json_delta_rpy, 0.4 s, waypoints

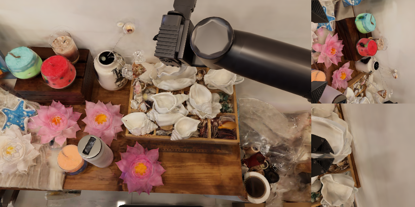R 574 -40 175, 36 -26 -89, -27 -95 17, 7. L 261 447 281, 74 -31 -59, -37 -93 2, 103. Camera 176 47 779, 38 1 -92, 3 -100 0

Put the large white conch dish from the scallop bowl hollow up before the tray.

{"right": {"position": {"x": -4.6, "y": -3.8, "z": 16.6}, "rotation": {"roll": 0.3, "pitch": -0.4, "yaw": 0.0}, "grip": 0.00}}
